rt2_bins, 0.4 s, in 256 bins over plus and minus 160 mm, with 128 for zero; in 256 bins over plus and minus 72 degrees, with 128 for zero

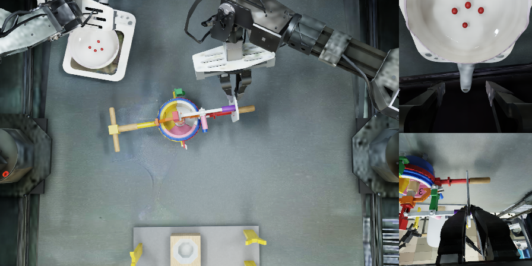R 122 -67 144, -51 -9 -86, 17 -99 0, 4. L 319 242 107, 49 -9 -87, 18 98 0, 51. Camera 0 7 849, 7 0 -100, 0 -100 0

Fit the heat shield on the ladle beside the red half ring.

0 127 135 128 128 128 128 255 128 128 128 128 128 128 43
